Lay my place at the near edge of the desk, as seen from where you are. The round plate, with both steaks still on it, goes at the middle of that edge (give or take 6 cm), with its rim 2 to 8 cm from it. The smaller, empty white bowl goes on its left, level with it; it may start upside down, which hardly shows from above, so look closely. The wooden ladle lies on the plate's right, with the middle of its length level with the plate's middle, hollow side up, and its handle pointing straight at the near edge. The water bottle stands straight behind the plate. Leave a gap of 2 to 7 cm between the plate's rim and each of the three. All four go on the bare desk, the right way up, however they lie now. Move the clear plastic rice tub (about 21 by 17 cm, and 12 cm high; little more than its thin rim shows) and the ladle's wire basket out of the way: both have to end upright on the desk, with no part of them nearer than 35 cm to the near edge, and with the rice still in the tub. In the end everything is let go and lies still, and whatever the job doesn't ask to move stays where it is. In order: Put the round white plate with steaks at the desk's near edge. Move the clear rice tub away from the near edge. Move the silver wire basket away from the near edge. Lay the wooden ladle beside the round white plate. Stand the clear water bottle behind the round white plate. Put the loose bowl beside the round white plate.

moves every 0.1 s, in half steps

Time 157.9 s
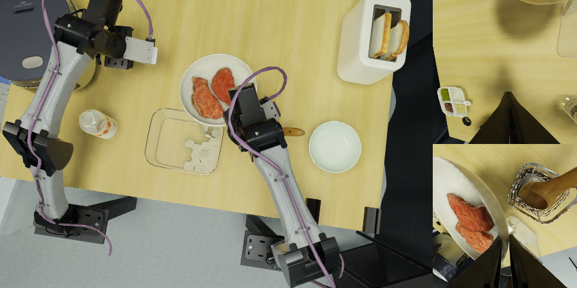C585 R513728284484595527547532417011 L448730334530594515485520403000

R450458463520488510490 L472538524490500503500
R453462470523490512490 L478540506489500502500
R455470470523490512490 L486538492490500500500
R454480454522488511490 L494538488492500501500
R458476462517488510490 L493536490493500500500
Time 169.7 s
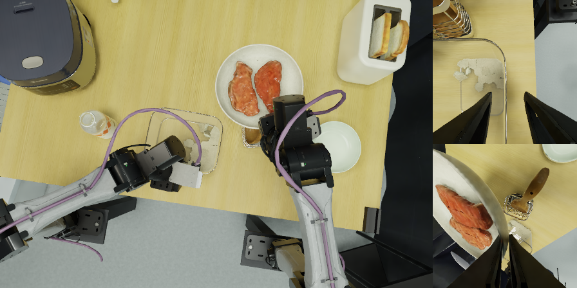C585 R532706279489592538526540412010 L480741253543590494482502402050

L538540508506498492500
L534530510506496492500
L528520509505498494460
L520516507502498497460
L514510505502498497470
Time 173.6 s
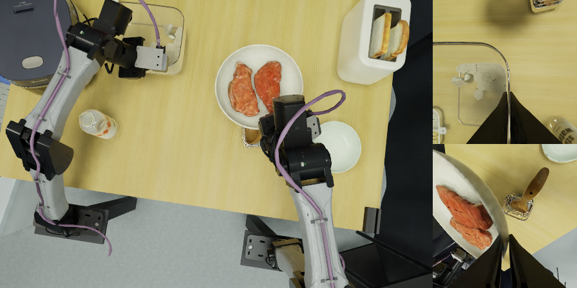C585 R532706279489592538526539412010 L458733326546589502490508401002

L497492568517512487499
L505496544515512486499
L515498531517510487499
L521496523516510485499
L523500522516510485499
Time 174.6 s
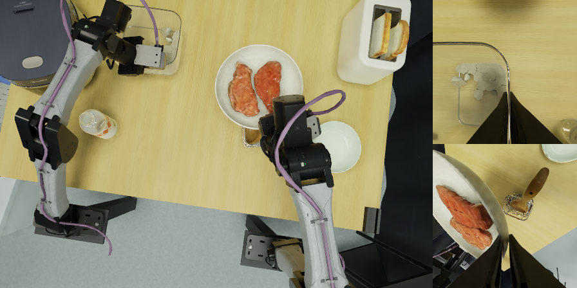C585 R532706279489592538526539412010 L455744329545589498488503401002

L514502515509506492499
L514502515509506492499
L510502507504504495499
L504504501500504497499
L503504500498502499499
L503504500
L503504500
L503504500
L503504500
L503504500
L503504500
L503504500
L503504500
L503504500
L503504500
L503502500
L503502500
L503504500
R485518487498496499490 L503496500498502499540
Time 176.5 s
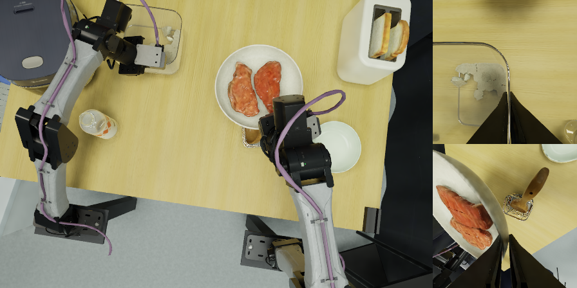C585 R532706279489592538527539412010 L456745329545589498488504401009

R472536474498494499490 L503488500498502499540
R457552461496488499490 L503488500498502499532
R449550458498484499490 L502496497498502499507
R450546463503484500490 L500506493
R465528480504492501490 L500508493
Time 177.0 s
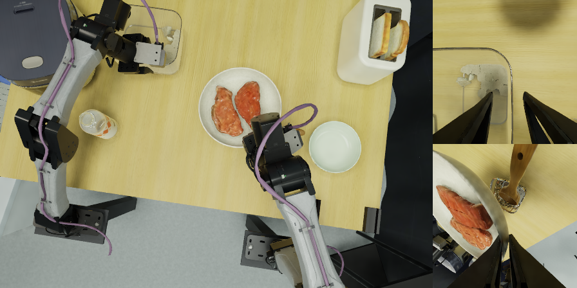C585 R523717269486594531538535414010 L456742330546589500488506401047

R465526480504492501490 L489486494
R459530478503490500490 L478464493
R448540462501486498490 L468442496
R460530470500490500490 L470454497
R461526472501492498490 L468454486495502504540
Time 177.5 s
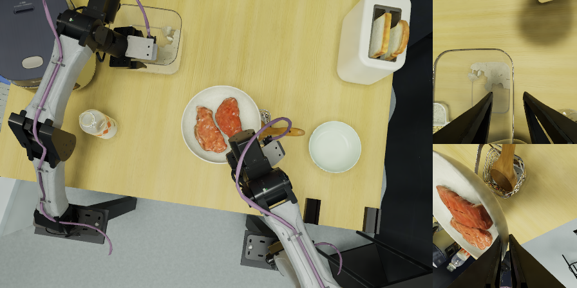C585 R515725261483594528548533419010 L452733331546589502488509401057

R459526472503492500490 L468454476492504507540
R451536462501488498490 L479456455501512518524
R446542455498486499490 L487464436509516532500
R456552462500488497490 L492482417512520544500
R461558469500488497490 L503468415523522547500
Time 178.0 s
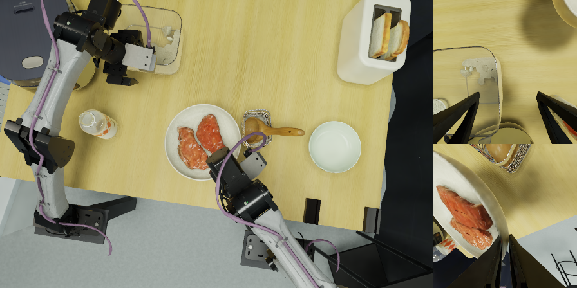C585 R505734251480595524559531425010 L450729322533594499479506402089

R469568477501488498490 L501460421531524545500
R473572485501486498490 L493464432536522546500
R476574492500486500490 L484474441538520546500
R478574496500484500490 L482480444537518547500
R480568497500486500490 L478482446537518547500
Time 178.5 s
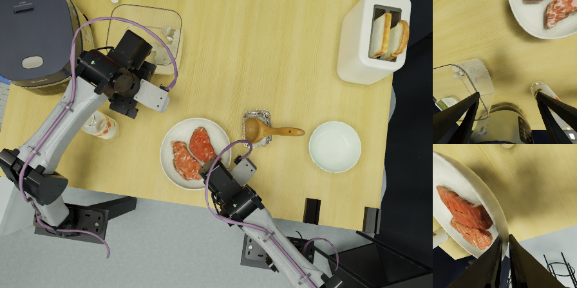C585 R502748246479596520566529430010 L452726304506599509459511410089

R481560499500488500490 L476480448538518546500
R484548501502492501490 L468480446538518546500
R488542503500494503490 L462478447538518543500
R493536502 L455478450540516544500
R493534502 L451478452541516542500
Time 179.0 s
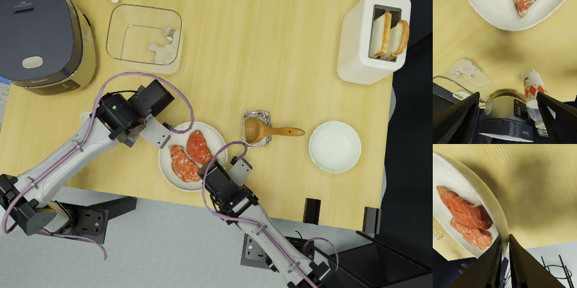C585 R500756246477595520568530433010 L449726289483595526439511421089

R496530502 L447480454541514542500
R497528500 L442480457541514542500
R498524499 L436478463541514542500
R501524496 L432478465541516542500
R515534483490500490490 L425480470541516542500
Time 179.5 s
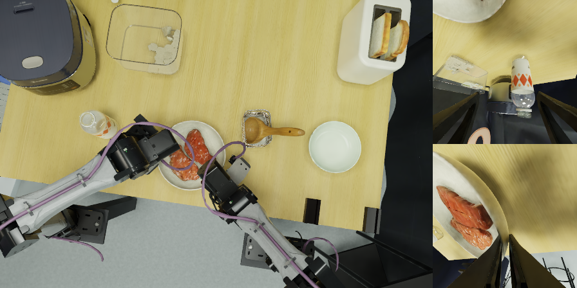C585 R499758247475594522568533434010 L441727277465581546426506433089

R526544472485500487490 L421480472540518544500
R532546464481500481526 L422484485534514538500
R540548455478500479526 L428486497532512531500
R542536456478500479521 L448482506526506519500
R541524458480500480500 L470480510522504511500
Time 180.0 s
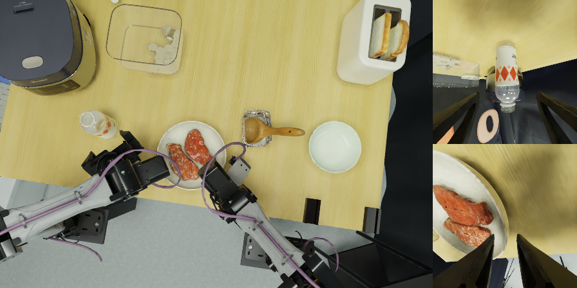C585 R500760246477595520568531434035 L429728273455567559420498440089

R542494456481500481500 L486478512518502503500
R543466455485500484500 L488482509513502502500
R544440463490494483500 L487484508513500502500
R545428473494490478500 L488484506510500503500
R551434485499478467500 L486484505510500503500
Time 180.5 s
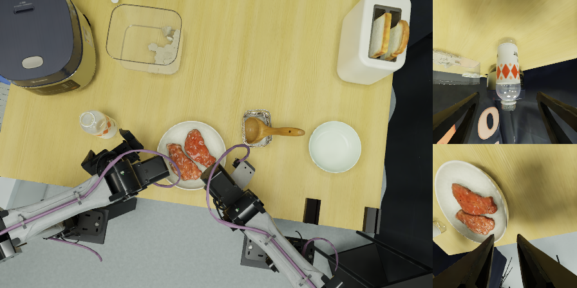C585 R502748244477595522571532437035 L429728273455566560419499441089

R559444494502470457500 L486484505510500503500
R565450506506464452500 L486484505510500503500
R568452515510462450500 L486484505510500503500
R569456528514460451500 L489484504510502503500
R567458537516458452500 L489484504510502503500
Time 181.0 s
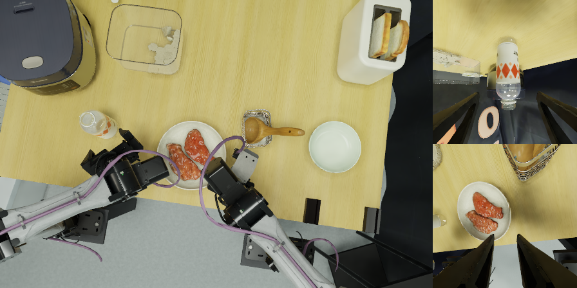C585 R508735251488594531587525457035 L429727274455565561419500441089

R565466550518458456500 L489486504510500503500
R561472559519458457500 L489490504508500503500
R548488540512468464500 L490492503508500503500
R538498543513470469500 L490492503506500502500
R531506545513472472500 L490492503506500502500
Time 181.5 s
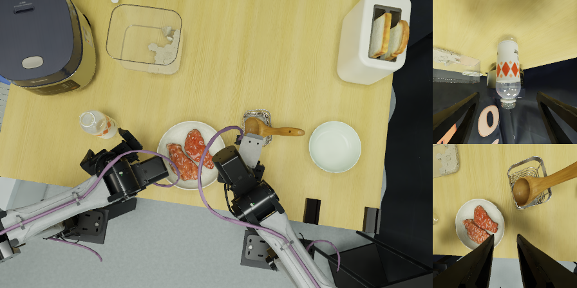C585 R515729261494590543597516480035 L429727274455565562419500441089

R532510548512476474500 L490492503506500502500
R527516535508482476500 L492492501506500502500
R521526525504484478500 L492492501506500502500
R520534520501486478500 L493492502506500502500
R521536518500488480500 L493492502
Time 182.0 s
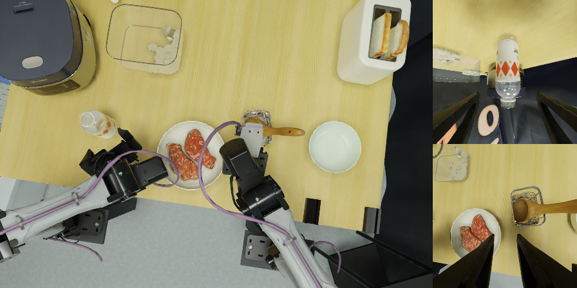C585 R517728269495585552599510492035 L428727274455564562419500441089

R521536515499490482500 L493494502
R519534514500492483500 L492494501
R518534513499492484500 L493494500
R517534510497494483500 L494494501
R517532510496494485500 L494494501
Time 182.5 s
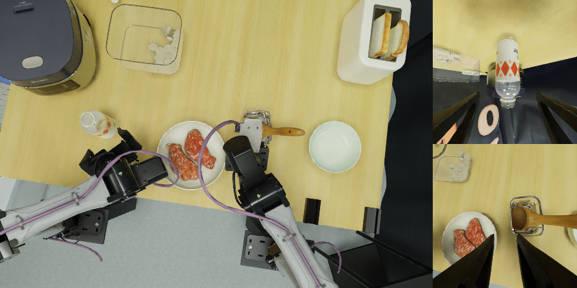C585 R518729273496582557600506499035 L428727274455564562419500441089

R515532503495498486500 L494494501
R516532499491500488500 L494494501
R515532493490502490500 L494494501
R513530492490502490500 L494494501
R513530492490502490500 L494494501
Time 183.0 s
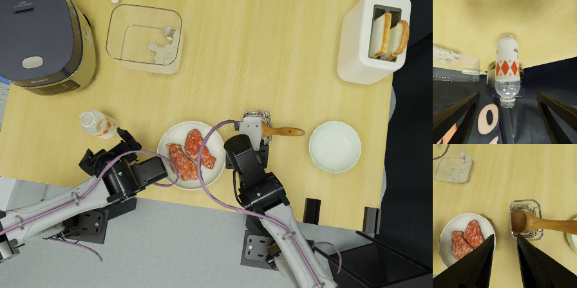C585 R519729274496581558600504501035 L428726274455563563419501441089

R514532491489502492500 L497496500
R514532491489502492500 L497496500
R514532491489504492500
R513532489489504492500
R513532489489504492500
R513530489489504492500
R513532489489502492500
R513532489489504492500
R516546505491500488500
R521562523495496486500
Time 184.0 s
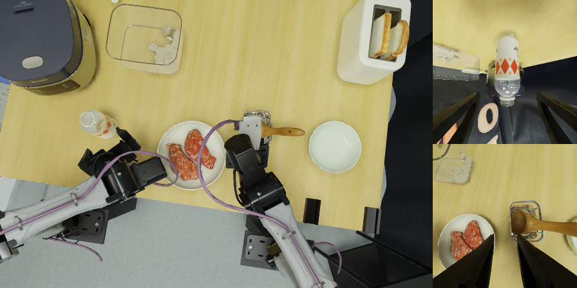C585 R519730275496580559600504502035 L428726274454562564419501441089

R522586534493496485500
R517600537489498487500
R507574528492498491500
R503564527494498495500
R501558526
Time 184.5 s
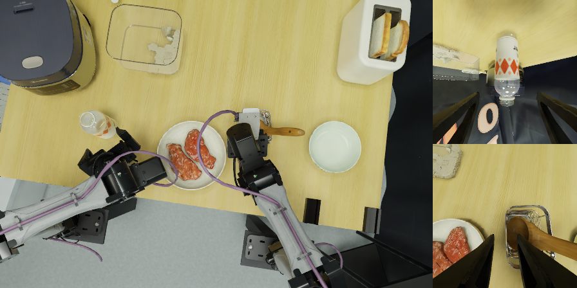C585 R521741283499581559600499503035 L427726274454562563419501441089

R503562522494500498500
R505566514491500496500
R504552505491500496464
R504542501492500497464
R506536495490500497485
